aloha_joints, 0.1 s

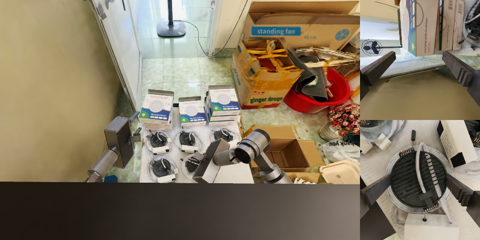R joints 114 -87 -126 -94 26 89 -20, 375 -59 24, 20 35 -92, 87 -49 0, 75. L joints -64 -89 142 -122 58 49 45, 506 175 158, 88 -22 -42, -42 4 -91, 71. Torso joints 466. Base. Head 0 57. Camera 145 -2 740, 54 1 -84, 1 -100 -1
[-1.120, -1.547, 2.477, -2.128, 1.011, 0.849, 0.784, 0.77, 1.991, -1.518, -2.195, -1.635, 0.449, 1.557, -0.347, 0.82, 0.466, 0.000, 0.000, 0.000, 0.000, 0.997]

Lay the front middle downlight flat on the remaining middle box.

[-1.120, -1.547, 2.477, -2.128, 1.011, 0.849, 0.784, 0.76, 1.994, -1.520, -2.194, -1.645, 0.448, 1.579, -0.346, 0.37, 0.466, 0.000, 0.000, 0.000, 0.000, 0.997]
